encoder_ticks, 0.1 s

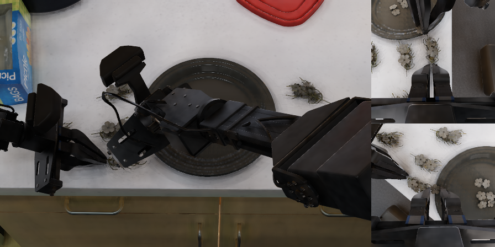R joints 44 51 -8 -2 22 2, 415 104 42, 31 28 -91, 69 -73 1, 18. L joints 6 50 17 -71 52 154, 391 181 16, 6 -74 -67, -100 -8 0, 3. Camera -1 -1 852, 48 5 -88, 3 -100 -4
2550,2630,1952,2022,2297,2067,18,2112,2618,2239,1238,2637,3796,3

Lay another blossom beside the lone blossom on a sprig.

2572,2611,1962,2030,2287,2053,12,2112,2618,2239,1238,2637,3796,0
